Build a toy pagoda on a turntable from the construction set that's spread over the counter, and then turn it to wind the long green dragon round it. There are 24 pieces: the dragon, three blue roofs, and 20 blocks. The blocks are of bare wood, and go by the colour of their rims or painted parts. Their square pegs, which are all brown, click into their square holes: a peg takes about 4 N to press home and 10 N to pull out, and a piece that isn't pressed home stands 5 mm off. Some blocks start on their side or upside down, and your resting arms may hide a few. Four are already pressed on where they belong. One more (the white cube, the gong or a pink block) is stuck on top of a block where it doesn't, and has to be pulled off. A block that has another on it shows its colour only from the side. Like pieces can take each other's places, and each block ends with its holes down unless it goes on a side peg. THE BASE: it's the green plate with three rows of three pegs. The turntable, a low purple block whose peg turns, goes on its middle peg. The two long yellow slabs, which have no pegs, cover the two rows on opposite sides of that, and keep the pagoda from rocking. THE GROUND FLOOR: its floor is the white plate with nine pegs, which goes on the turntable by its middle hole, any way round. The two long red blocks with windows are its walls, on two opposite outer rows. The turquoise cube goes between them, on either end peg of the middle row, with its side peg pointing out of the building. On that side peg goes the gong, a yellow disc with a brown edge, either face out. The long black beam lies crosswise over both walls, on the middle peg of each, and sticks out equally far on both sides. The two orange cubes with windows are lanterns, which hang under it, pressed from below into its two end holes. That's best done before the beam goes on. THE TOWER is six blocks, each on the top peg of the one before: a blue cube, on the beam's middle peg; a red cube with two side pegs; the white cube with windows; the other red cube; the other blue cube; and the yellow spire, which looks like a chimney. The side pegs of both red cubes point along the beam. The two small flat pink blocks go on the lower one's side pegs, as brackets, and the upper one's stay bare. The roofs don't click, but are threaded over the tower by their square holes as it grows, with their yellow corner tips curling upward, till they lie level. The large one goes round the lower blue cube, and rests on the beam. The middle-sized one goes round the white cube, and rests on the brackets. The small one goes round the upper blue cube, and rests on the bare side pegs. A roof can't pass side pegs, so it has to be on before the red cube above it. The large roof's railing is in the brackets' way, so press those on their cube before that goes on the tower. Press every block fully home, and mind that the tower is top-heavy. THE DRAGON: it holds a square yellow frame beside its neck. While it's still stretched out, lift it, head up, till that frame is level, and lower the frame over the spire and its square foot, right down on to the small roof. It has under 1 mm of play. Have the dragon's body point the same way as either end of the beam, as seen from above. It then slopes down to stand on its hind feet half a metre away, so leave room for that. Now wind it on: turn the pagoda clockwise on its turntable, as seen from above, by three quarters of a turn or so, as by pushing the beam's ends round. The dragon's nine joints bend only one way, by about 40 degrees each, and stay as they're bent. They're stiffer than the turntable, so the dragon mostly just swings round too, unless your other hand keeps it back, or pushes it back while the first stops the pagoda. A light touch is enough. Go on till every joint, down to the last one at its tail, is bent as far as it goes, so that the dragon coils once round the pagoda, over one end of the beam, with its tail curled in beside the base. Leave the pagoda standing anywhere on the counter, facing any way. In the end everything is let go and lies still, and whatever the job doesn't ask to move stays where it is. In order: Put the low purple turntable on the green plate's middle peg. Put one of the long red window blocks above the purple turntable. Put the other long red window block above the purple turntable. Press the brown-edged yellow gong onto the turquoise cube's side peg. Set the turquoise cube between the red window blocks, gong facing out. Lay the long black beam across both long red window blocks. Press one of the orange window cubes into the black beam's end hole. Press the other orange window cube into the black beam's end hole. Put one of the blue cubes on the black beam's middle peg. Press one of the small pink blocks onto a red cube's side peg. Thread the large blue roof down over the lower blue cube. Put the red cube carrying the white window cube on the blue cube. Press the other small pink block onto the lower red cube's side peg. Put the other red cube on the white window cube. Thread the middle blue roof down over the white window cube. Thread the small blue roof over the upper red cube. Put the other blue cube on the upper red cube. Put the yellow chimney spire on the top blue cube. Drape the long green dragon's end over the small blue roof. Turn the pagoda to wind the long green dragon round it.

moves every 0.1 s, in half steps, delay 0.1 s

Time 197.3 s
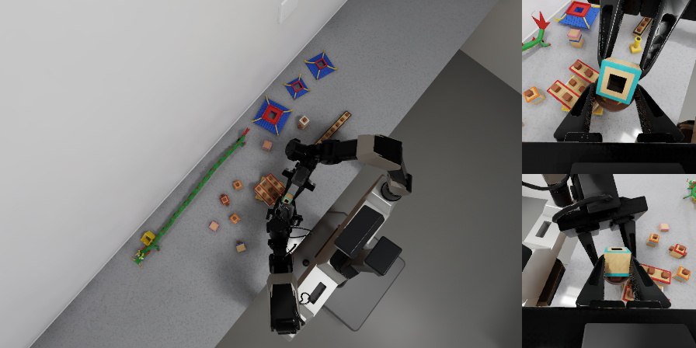C581 R526780271455541420414503550031 L526789272518548586598501479051

R499480496498500507470 L508532491489504497490
R500480497497500505470 L508534491490504498490
R503470500497498505490 L509532492492504497490
R505462506500498506490 L509532492492504497490
